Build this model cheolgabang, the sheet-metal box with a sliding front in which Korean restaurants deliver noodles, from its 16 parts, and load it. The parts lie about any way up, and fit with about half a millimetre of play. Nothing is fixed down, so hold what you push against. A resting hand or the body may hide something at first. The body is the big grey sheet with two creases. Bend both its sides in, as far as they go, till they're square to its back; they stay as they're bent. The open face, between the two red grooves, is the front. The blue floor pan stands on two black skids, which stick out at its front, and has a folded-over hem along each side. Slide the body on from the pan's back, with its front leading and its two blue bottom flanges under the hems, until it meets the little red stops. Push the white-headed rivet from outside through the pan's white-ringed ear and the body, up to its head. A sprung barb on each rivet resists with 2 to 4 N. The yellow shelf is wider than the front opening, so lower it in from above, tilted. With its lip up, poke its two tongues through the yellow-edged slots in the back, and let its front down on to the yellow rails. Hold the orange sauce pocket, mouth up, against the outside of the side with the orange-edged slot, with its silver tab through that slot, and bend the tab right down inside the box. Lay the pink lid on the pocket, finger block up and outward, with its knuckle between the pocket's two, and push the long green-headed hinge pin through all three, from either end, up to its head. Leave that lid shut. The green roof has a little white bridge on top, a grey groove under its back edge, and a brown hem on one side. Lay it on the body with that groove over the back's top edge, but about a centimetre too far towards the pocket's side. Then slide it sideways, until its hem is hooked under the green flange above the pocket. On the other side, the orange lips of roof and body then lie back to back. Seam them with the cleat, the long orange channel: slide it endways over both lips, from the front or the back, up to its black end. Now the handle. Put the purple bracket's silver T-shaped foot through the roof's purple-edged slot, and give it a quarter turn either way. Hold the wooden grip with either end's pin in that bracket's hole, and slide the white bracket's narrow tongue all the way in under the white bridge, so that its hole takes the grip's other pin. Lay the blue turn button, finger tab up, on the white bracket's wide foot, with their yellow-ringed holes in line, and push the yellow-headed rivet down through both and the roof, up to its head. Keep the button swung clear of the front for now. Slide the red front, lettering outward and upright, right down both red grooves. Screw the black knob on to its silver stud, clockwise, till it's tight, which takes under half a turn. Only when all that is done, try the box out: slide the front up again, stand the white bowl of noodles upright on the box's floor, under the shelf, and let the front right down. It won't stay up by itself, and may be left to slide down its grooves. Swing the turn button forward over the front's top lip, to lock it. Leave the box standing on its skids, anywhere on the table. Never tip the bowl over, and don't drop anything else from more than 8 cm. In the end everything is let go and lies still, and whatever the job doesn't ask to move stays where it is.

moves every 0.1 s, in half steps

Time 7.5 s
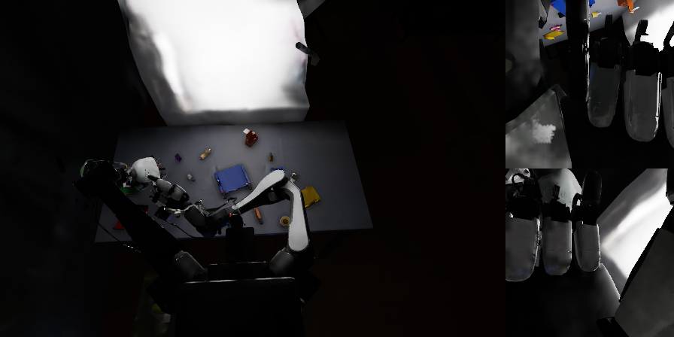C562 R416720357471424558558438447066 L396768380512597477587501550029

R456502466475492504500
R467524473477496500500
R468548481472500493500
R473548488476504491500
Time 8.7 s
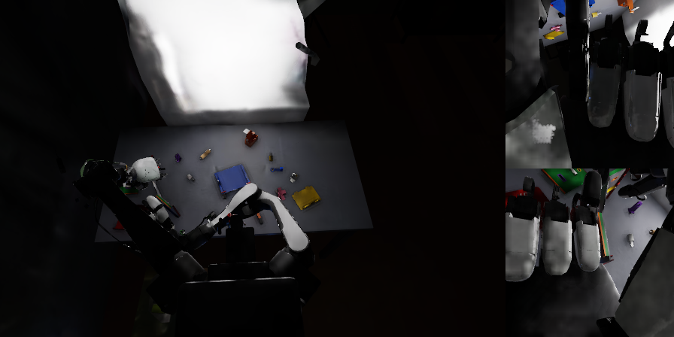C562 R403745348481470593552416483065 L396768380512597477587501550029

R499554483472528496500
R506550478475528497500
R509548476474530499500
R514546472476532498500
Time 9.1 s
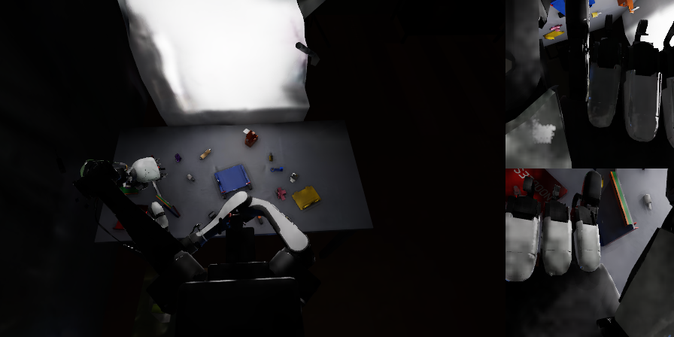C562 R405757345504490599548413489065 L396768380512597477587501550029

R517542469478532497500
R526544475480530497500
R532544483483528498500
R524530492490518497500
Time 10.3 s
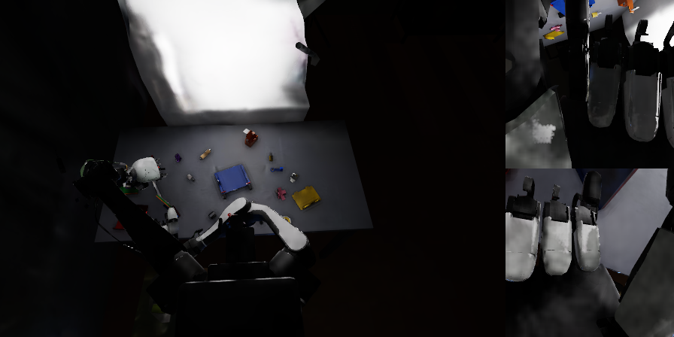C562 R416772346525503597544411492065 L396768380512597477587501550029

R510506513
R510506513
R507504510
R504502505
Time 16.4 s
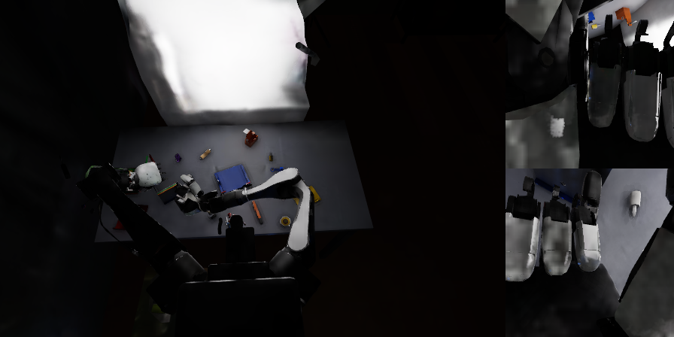C562 R424773379465505593542412520065 L393779381512597478586501551002

R507498532503500500500 L505500496
R507498535502498499500 L505502496
R507498532 L505502494
R510498530 L505502494
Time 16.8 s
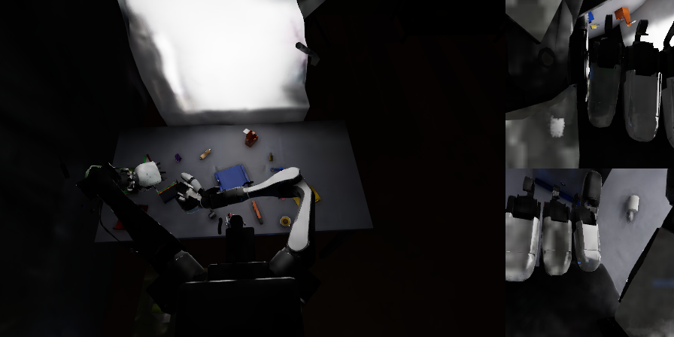C562 R424773381461505592542412522065 L393779381512597479586501551002

R508498524 L506502495
R507498522 L505502496
R507498522 L504502495
R507498520 L502502496
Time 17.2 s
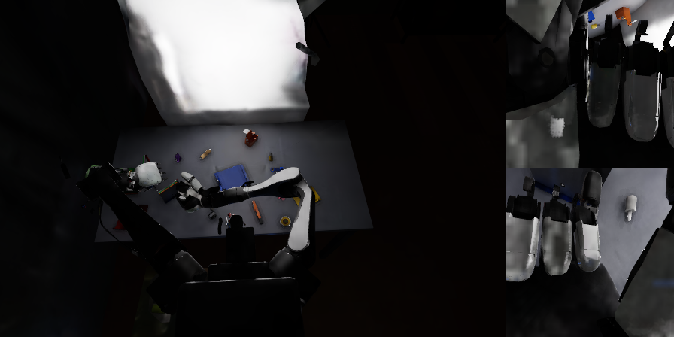C562 R424773383462505592542412522065 L393779381512597479586500551002

R507498515
R503498510
R503498508
R502498506
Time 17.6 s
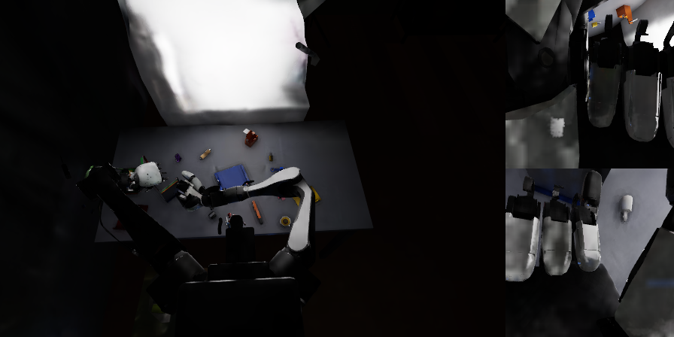C562 R424773384463505593541411521065 L394779381513597478586500551002

hold
hold
R495498504
R488498504
R490498503500498500500
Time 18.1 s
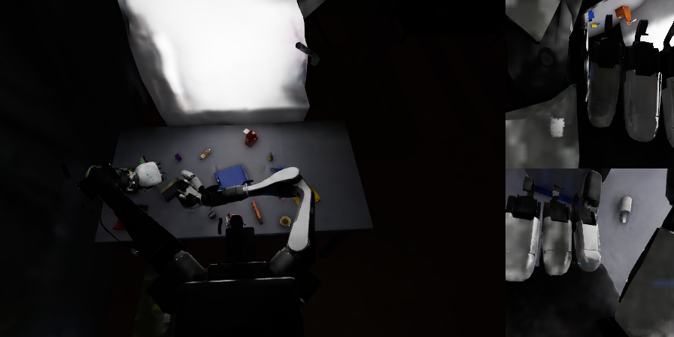C562 R424773385463504593541411521065 L394779381513597479586500551002

R488498504
R486498508 L502502496
R489498506 L502502496
R491498502 L505502494
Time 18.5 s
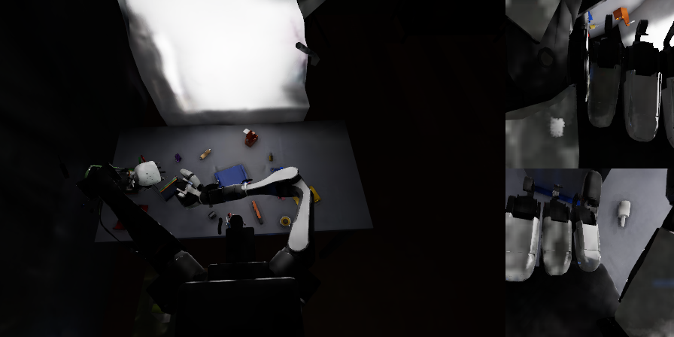C562 R423773386462504593541411521065 L393778382512597480585501552002

R493498498 L507504492
R493498498 L508504494
R495498496 L508504494
R495498496 L508504494
R495498496 L507504492
R495498496 L507504492
R495498496 L507504492
R504498479 L507504492
R515500463 L507504492
R517498447 L505504494
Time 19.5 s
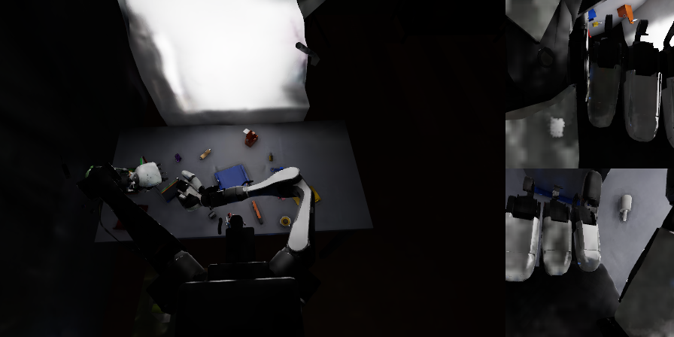C562 R425773384464504593541411520065 L395779380513597478587500550003

R515496443
R507498447 L492498509
R503504445497494500500 L491496512502496503500
R500506444496494501500 L491496512502496503500
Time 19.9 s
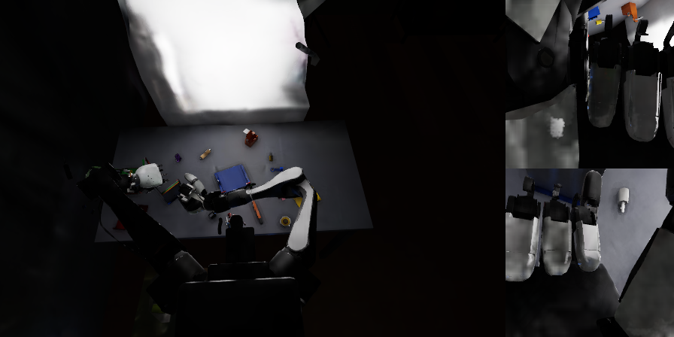C562 R428771380465502594542411517065 L395779379514596477587499549003

R500508447496494501500 L492498509
R499508453496494501500 L493498508
R499506456496494501500 L495498506
R498508458496494501500 L498498504
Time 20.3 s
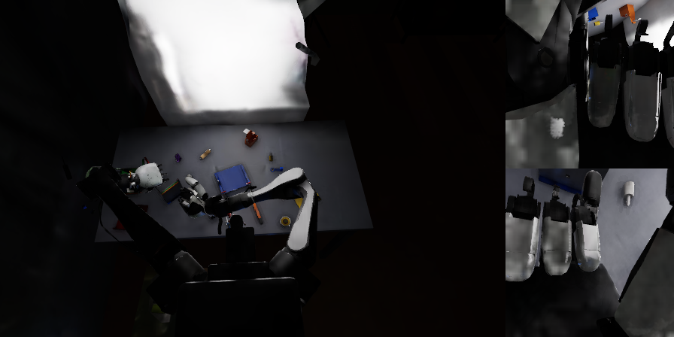C562 R429771376465502594542411517065 L395779380514596477586500550002

R498508458494494499500
R498508458494494499500
R496506462494494502500
R494508469496494501500
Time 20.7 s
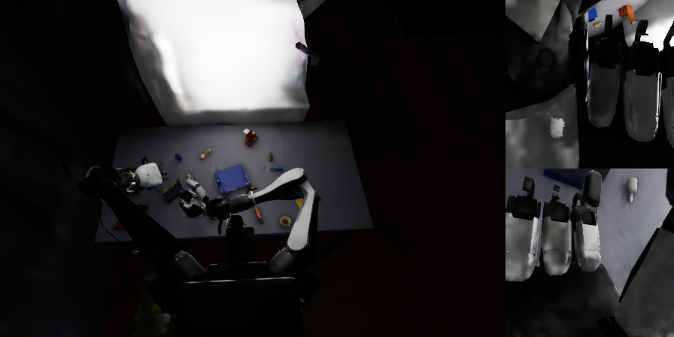C562 R430771373465502594542411517065 L395779380513596477586500550002

R494508472496494501500
R492508473496496501500
R492508473494496499500
R491508472494494499500
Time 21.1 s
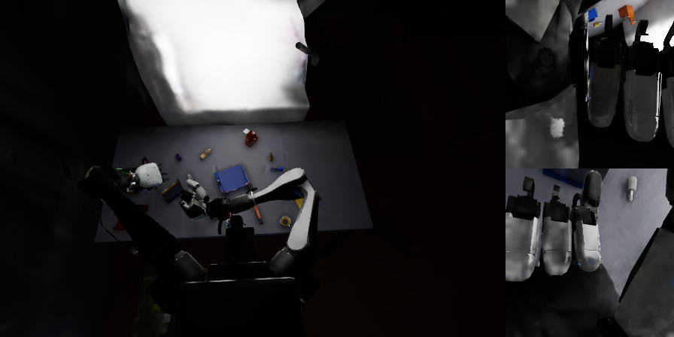C562 R431771373465502594541411517065 L395779380513596477586500550002

R494506479496496501500
R496504485
R496502491
R496498495
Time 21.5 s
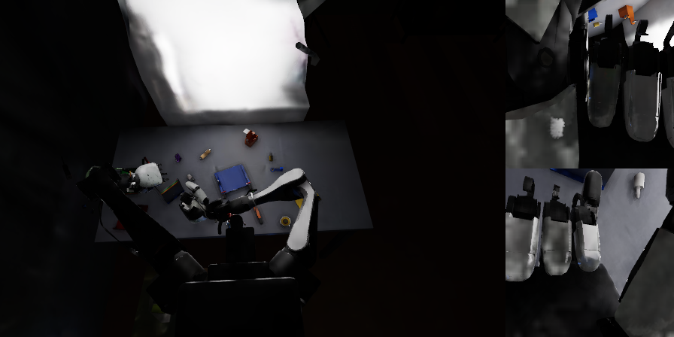C562 R430772371464503593541411519065 L395779380513596477586500550002

hold
hold
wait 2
R503478480
R502456460
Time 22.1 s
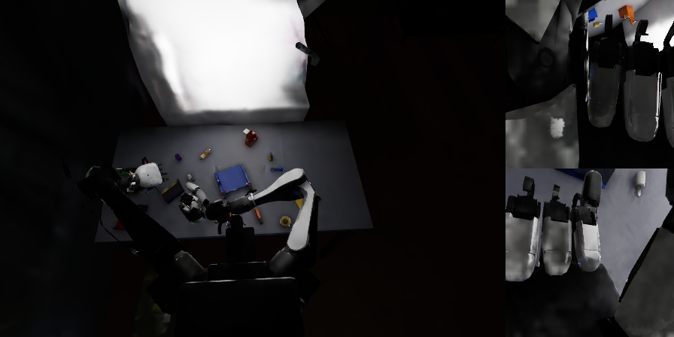C562 R431770369465504593541411519065 L395779380513596477586500550002

R500440447500500503500
R499454463
R498458504512502503500
R498454540522506506500
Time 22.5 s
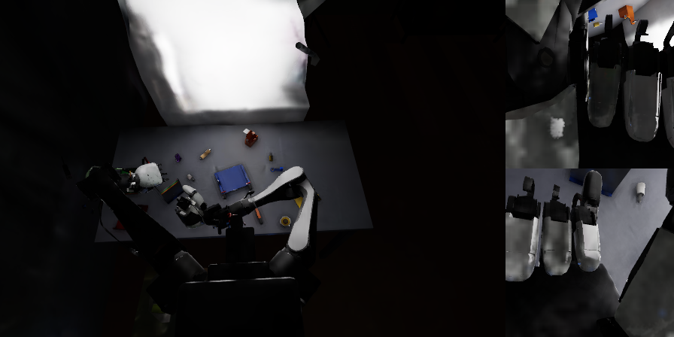C562 R429761363464500593544412517065 L395779380513596477586500550002

R497450555526508508500
R497452562528508507500
R499456568529508505500
R501458567529508505500
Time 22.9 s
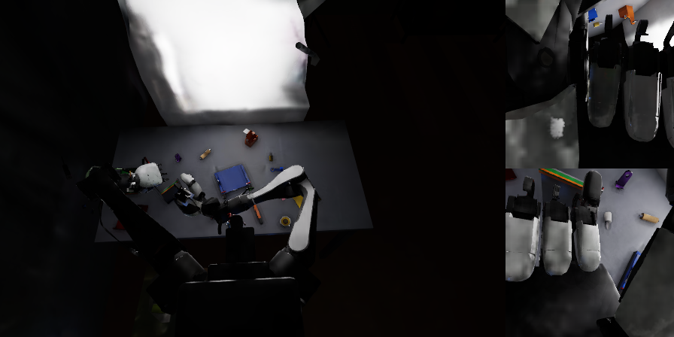C562 R428752374468481593548412499065 L395779380513596477586500550002

R504456568529508505500
R504452568529508505500
R504454562526506505500
R506452561528506504500
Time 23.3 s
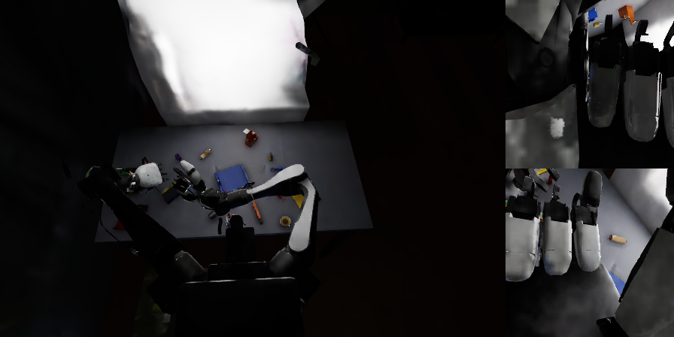C562 R428743385472463589551416481065 L395779380513596477586500550002

R509450561530506503500
R508456554527506502500
R512448559532508503500 L497476500
R513438563537508502500 L496450501
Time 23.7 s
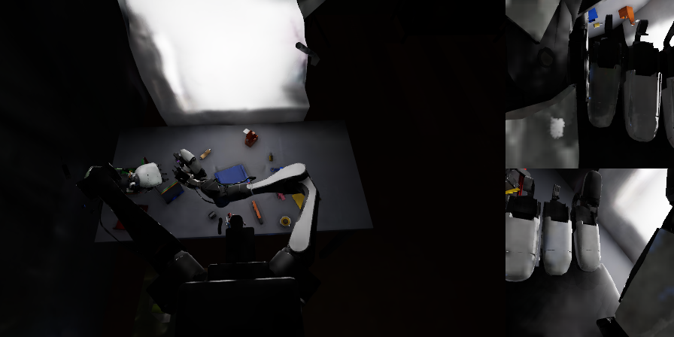C562 R429734394476446580552423464065 L394778379513596476586501551002

R517430568541508501500 L501412502501504502500
R521428567543510500500 L505382504503506500500
R522434561543510497500 L513402497506522501500
R521438554540508497500 L522438489507534502500
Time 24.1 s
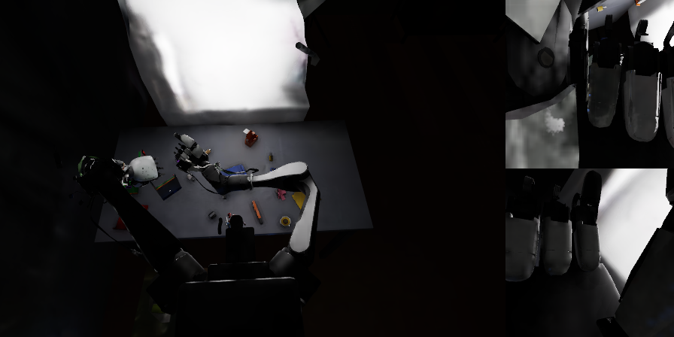C562 R432721405479425563550436441065 L395762378510597476590502543002

R515460536525506496500 L520474487503526500500
R517458535526506495500 L524496479500526497500
R519450538534506495500 L531506474499532498500
R523444543540508492500 L537510469498540497500
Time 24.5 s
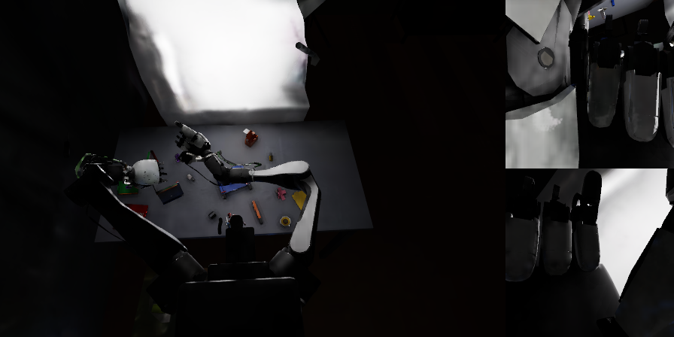C562 R433714409478416550547446430065 L400761374505597474596502527002

R528440547543512490500 L537510469500542497500
R528444544542512488500 L537510466500542497500
R526450541540510487500 L541510464498542497500
R525454536539510485500 L540508467500542497500
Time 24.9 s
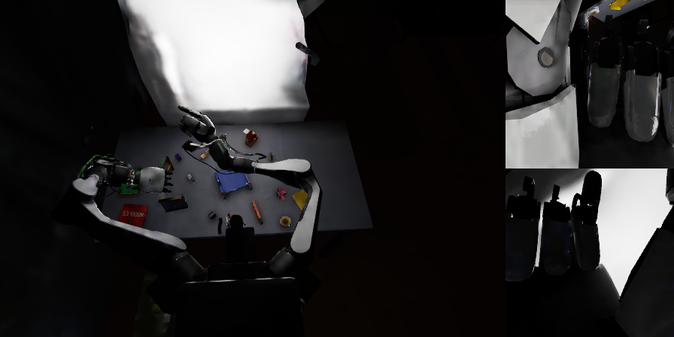C562 R438702417473407524539467414065 L407763368498596473600501496002

R525456536539512485500 L540508470500542497500
R528460537538512484500 L540510470499542498500
R527464535537512482500 L542514473500544497500
R527470535534512482500 L551528494500536497500
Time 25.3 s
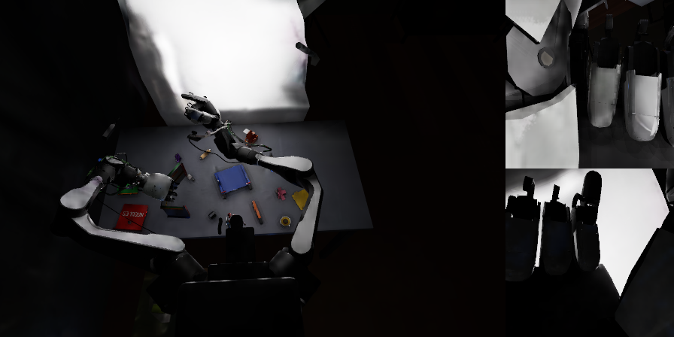C562 R441695422464407502530486406065 L414766364491597476595501470002

R525474533531512481500 L557540512499530498500
R519484525522510486500 L549532515499520498500
R502498516518506481500 L541540521499510498500
R486510508521504474500 L536548528
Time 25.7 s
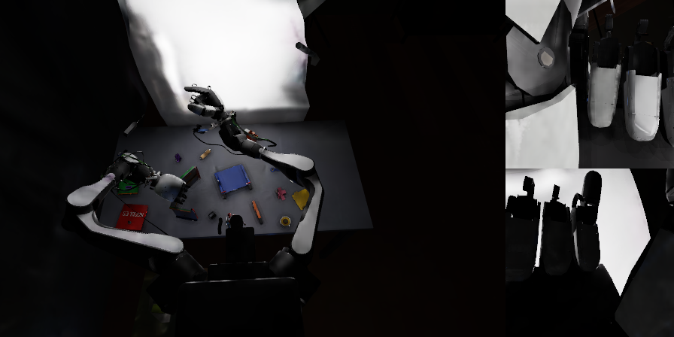C562 R443692426455411491525497403065 L422771366489597476591500459002

R488510504514502479500 L526538521
R479524499510498477500 L520530507
R462542489509494468500 L509524498
R470532493506496475500 L503516498
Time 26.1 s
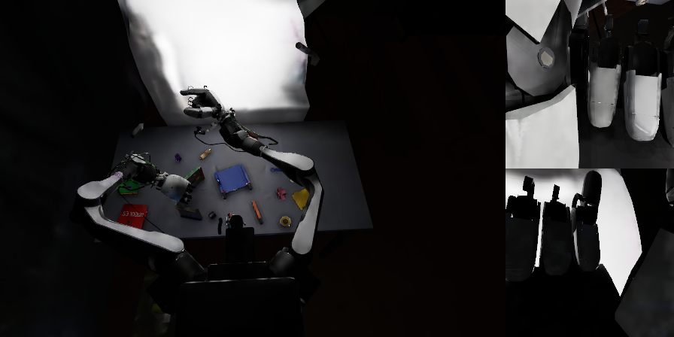C562 R439697425440422483526502403065 L425779369489597477591500459002

R469534489506496478500 L502506499
R462546484507494472500
R467542487505494476500
R467546483503494475500
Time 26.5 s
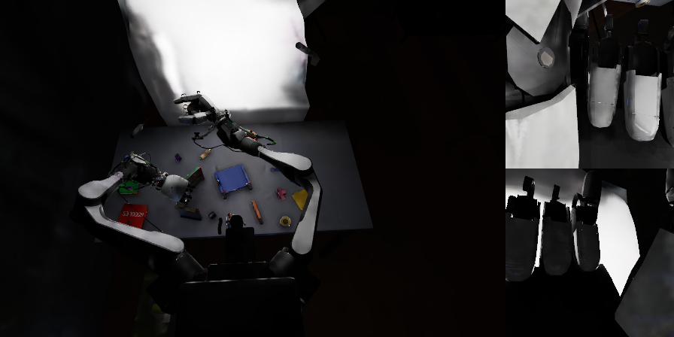C562 R432705422427435477530500405065 L425779369489597476591501459002

R465554481507494470500
R473542485505494476500
R474546482505492476500
R474556482507492470500
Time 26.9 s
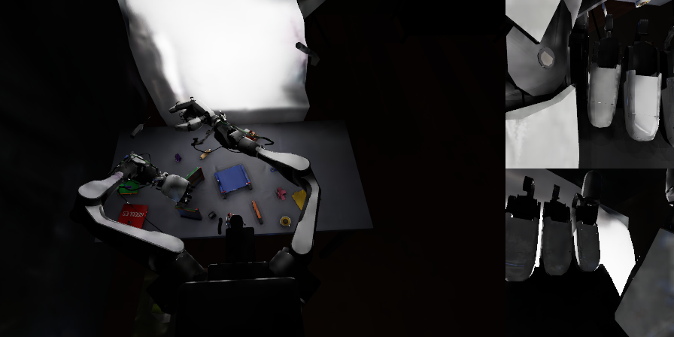C562 R427713419420448472534499406065 L425779369489597476591500459002

R480546487506496475500
R482548483506494475500
R481556479507492472500
R485546484505494476500
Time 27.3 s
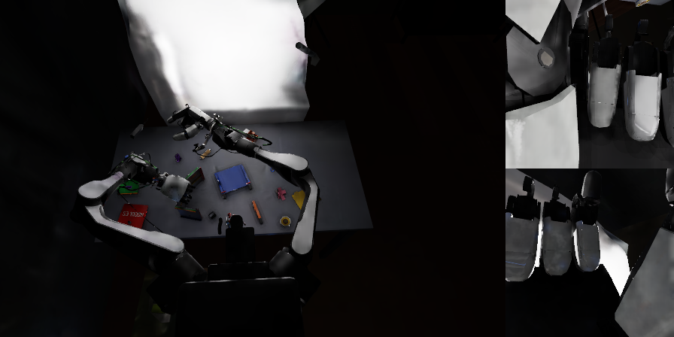C562 R423725415412468465538497407065 L425779369489597476591500459002

R489548483500492477500
R493558480497492472500
R495550486499494476500
R501548482484494479500
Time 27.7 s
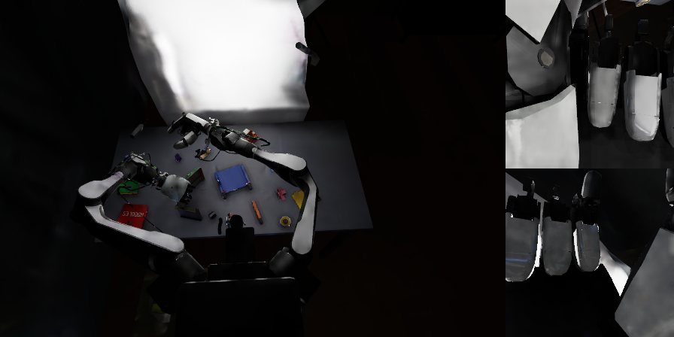C562 R422734412410482461541491409065 L425779369489597476591500459002

R507558477478492474500
R508542484484494482500
R511542482485494481500
R515552476483492475500
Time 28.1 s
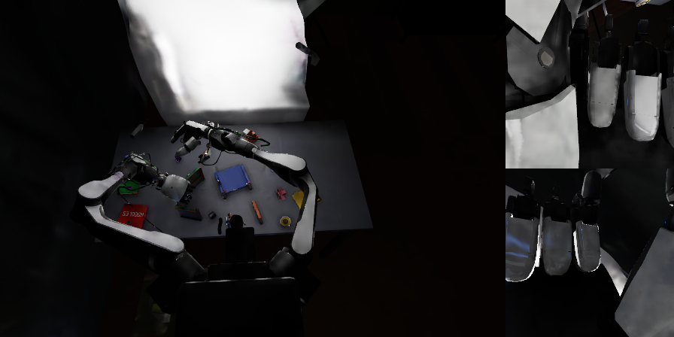C562 R423744407410491458543472414065 L425779369489597476591500459002

R513542480487494480500
R514544482495492476500
R517556477500488470500
R514544482500490477500
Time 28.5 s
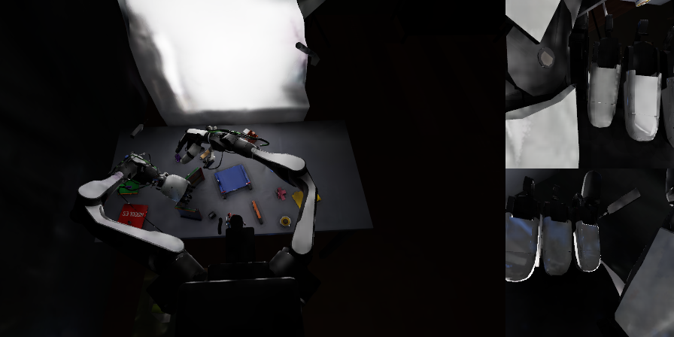C562 R426754402412504452543462418065 L425779369489597476591500459002

R517542482505490476500
R521550481510486470500
R528560481513480465500
R527558479512480466500
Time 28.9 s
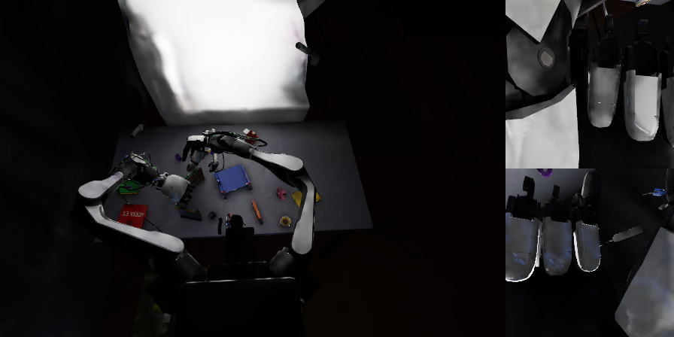C562 R431764399421525444544459420065 L425779369489597476591500459002

R527548482510484470500
R529542488509486473500
R524532492506488478500
R518526494504490482500
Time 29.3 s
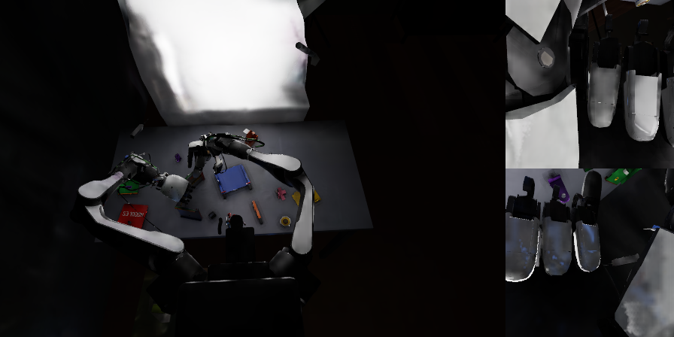C562 R436771396433541439544456422065 L425779369489597476591500459002

R515520496505494486500
R512516496504494489500
R513514497503494490500
R510512497501496492500
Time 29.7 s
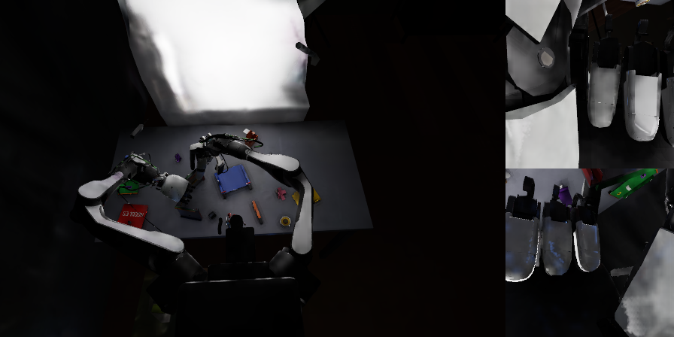C562 R439774396439547437544455423065 L425779369489597476591500459002

R508512497502496493500
R509512498502496493500
R512512499502496493500
R507508500
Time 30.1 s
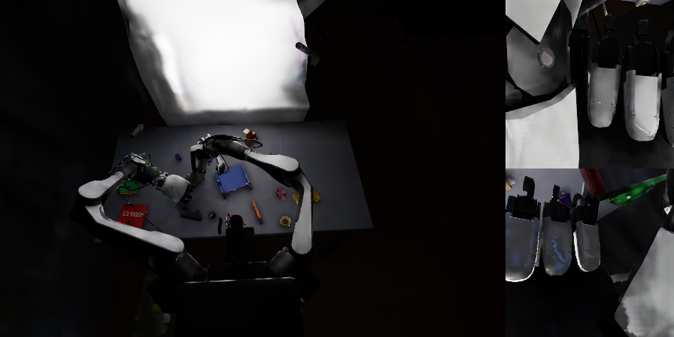C562 R440776395442550436545454423065 L425779369489597476591500459002

R503504500
hold
hold
R516496488500504500500
R531492474501506502500
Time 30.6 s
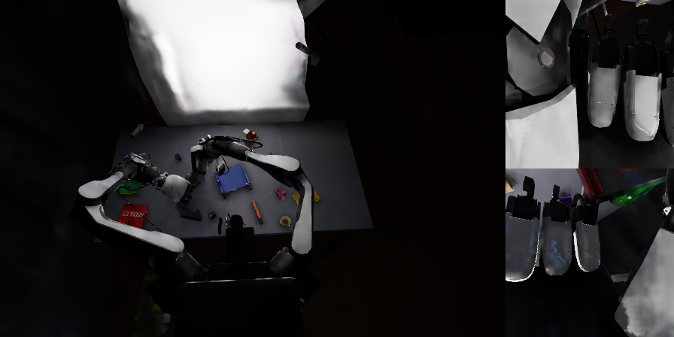C562 R440776394441551437543454423065 L425779369489597476591500459002

R543494464503508500500
R553500470503514498500
R554504469504514495500
R552506466504514495500
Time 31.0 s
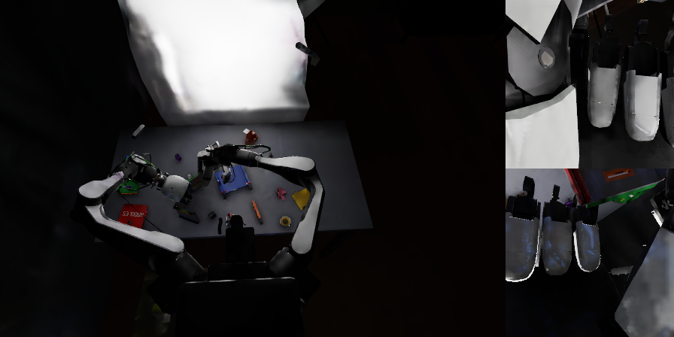C562 R447774386434549444535454418065 L426779368490596475591499458002

R545506460502518496500
R542506456502520496500
R534506452502522496500
R524508446502524496500 L497500502
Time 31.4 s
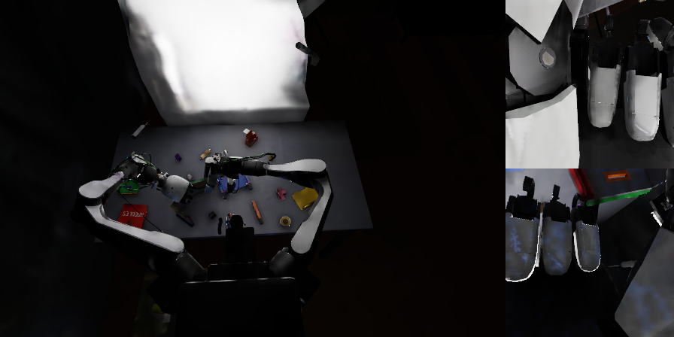C562 R452774380426549454523454414065 L426779368490596475591498458002

R512508440502524496500 L497500502
R501508436501522494500 L497500502
R494508436499522496500
R488506438499524496500
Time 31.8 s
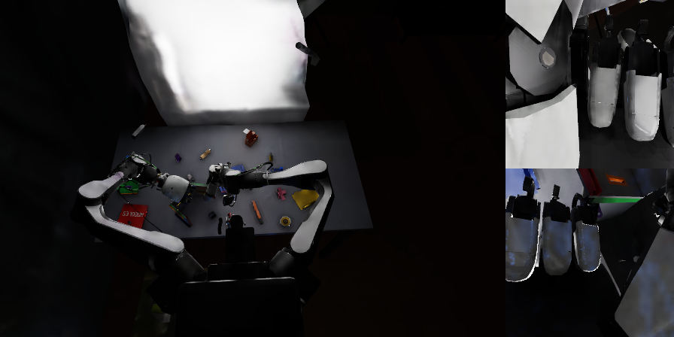C562 R453775371419550471504455411065 L426779368490596475591499458002

R489506453499512496500
R486506455499508498500
R484506459497512500500
R487506460497508500500
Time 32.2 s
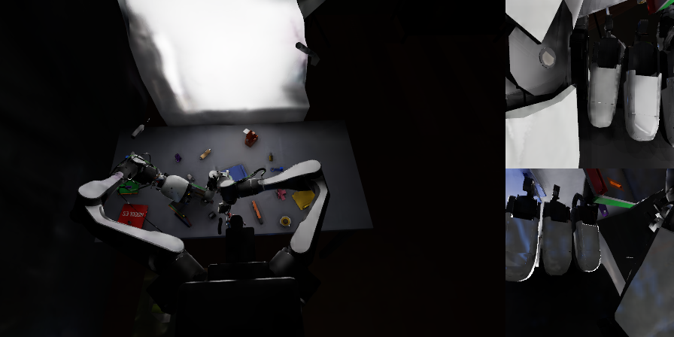C562 R451775365416551483492456411065 L425779368490596475591499459002

R490504460497504500500
R492504463
R495504474
R493504475497500500500
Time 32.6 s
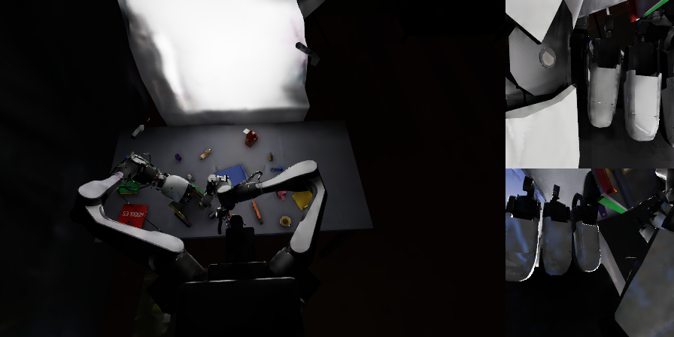C562 R450775362416552485489456411065 L425779368490596475591499459002

R493504475496502501500
R492502473
R493504470497500500500
R494504469497502500500
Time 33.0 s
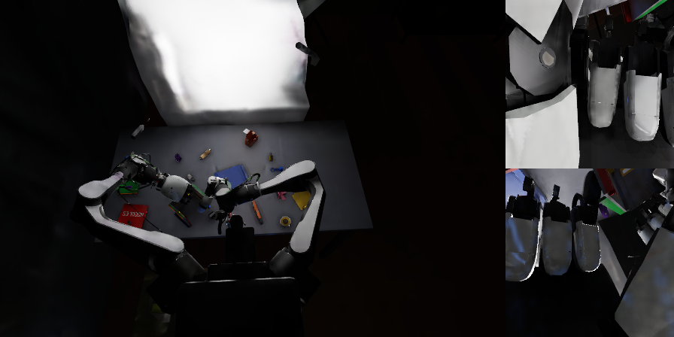C562 R450775360415551488486456411065 L425779368490596475591499459002

R493502470
R495502476
R494502479496496501500
R493502480494496502500
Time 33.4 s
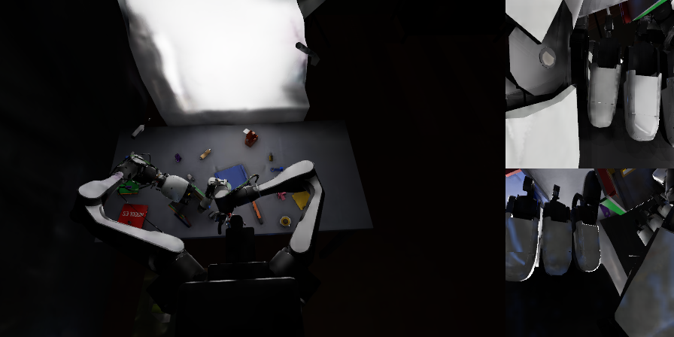C562 R450775359415552490484457411065 L425779368489596475591499458002

R493502480494496502500
R493502480496496501500
R493502480496496501500
R494502482
R495502486
R496502488
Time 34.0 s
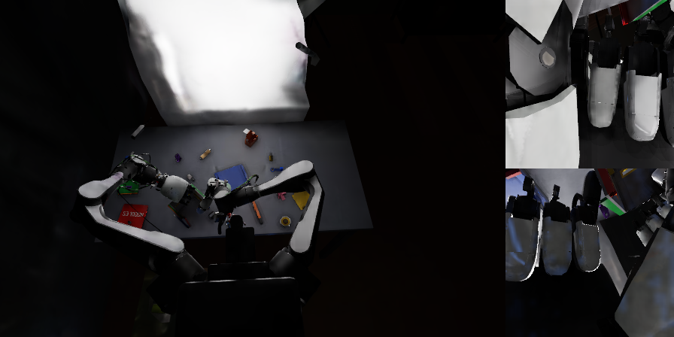C562 R450775358415552489484456411065 L425779368489596475591499458002

R497502490
R496502491
R496502491
R496502491
R497502492
R497502492
R497502492
R497502492
R497502492
R507500520
R517496545498500501500
R537486552
R555474559503506500500
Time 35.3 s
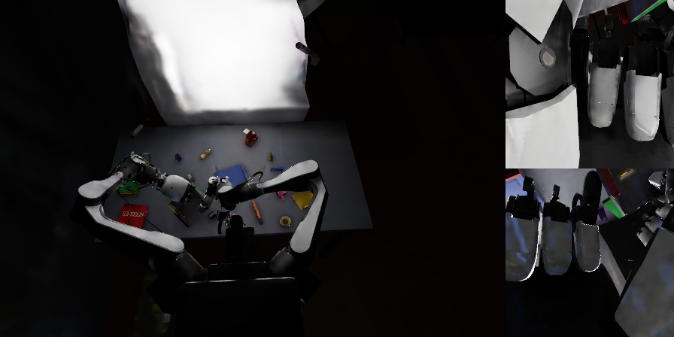C562 R452775359415550482490451413065 L425779369490597476592500460002

R558452554512500496464 L499500496498502501526
R553432553520494493464 L497502490497504500526
R522440551527486489474 L497496487496504501520
R492458549529482488490 L499488486496504501512
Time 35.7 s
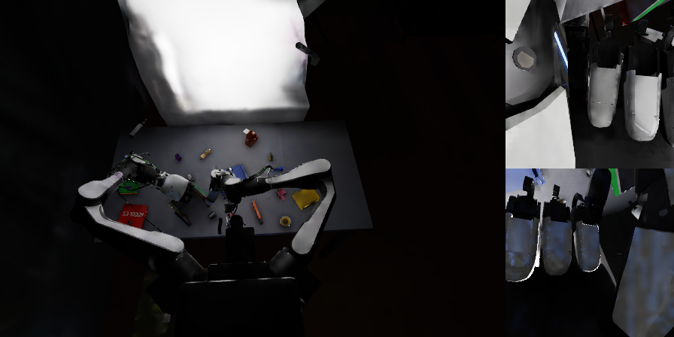C562 R456765362421556475500459409030 L425779370489597477592501460017

R477476543527480487500 L500466490497504500508
R472482539527480487500 L500446493499502498506
R475486539526482488500 L479438499498492501505
R478488540526484488500 L456440506499484506500
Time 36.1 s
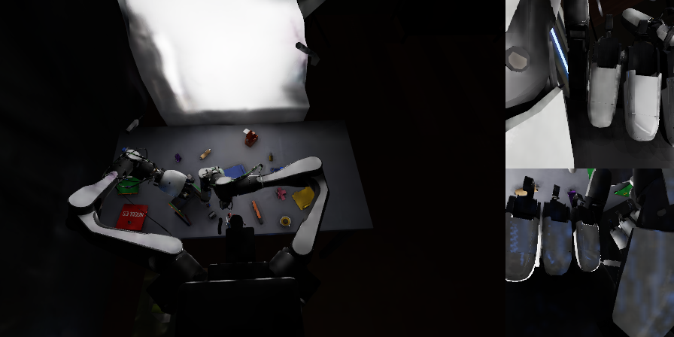C562 R450764362432565467517470406030 L424770370490596475593500463020

R488490540521490491500 L452452506499484506500
R486492541521490491500 L445462507498480507500
R484492542524488489500 L435466504495474506500
R489492541521492491500 L447472503496480505500
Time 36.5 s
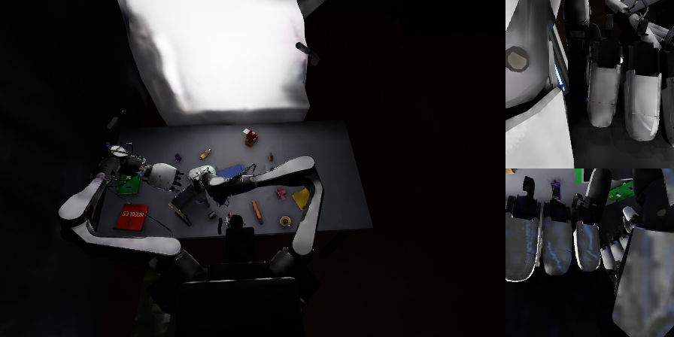C562 R445764362441572463530477407030 L414762372490595472597504478020

R485490539521490491500 L442472496496476505500
R484492542524486489500 L437468493494472505500
R486490541522492493500 L450476493495478504500
R484490538522492493500 L447474493496476501500
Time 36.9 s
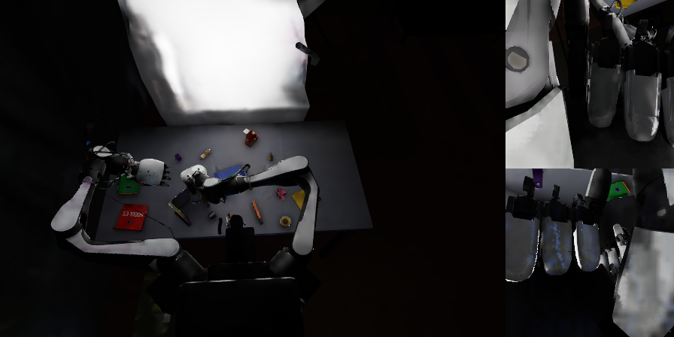C562 R440764362450578463542484411030 L404757372493594468600505495020

R483492541526486488500 L439470486493470500500
R489492541520492493500 L457478490496480501500
R485492539520492493500 L448480484496478501500
R483494543526486488500 L442478476492472499500
